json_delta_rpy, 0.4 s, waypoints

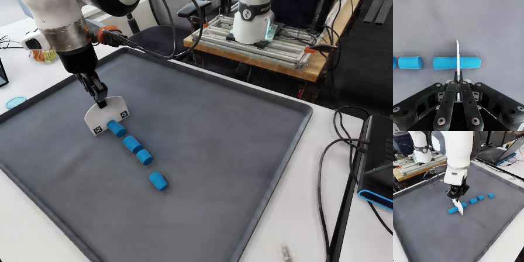R 650 -134 91, -2 -2 -100, -19 -98 2, 3. Camera 878 362 461, -54 -42 -72, -57 82 -6

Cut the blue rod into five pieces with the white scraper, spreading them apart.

{"arm": {"position": {"x": -4.2, "y": -29.0, "z": -8.9}, "rotation": {"roll": 18.5, "pitch": -4.4, "yaw": -0.8}, "grip": 0.00}}
